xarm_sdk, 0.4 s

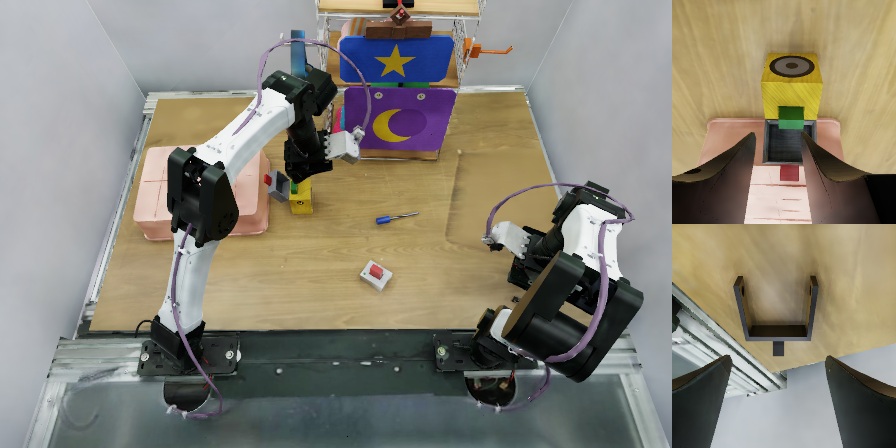R 129 -438 74, 0 0 -100, 90 -45 0, 82. L 387 76 121, 5 -12 -99, -100 -1 -5, 38. Camera -167 -19 861, 49 2 -87, -1 -100 -2
right.set_servo_cartesian([128.7, -438.0, 74.1, 180.0, -0.2, 63.6])
right.set_gripper_position(848)
left.set_servo_cartesian([387.1, 75.5, 121.3, -177.1, -7.0, -89.5])
left.set_gripper_position(399)

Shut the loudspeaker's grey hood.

right.set_servo_cartesian([128.5, -438.1, 74.0, 180.0, -0.2, 63.6])
right.set_gripper_position(847)
left.set_servo_cartesian([346.6, 95.8, 149.6, -177.2, -15.8, -76.8])
left.set_gripper_position(400)
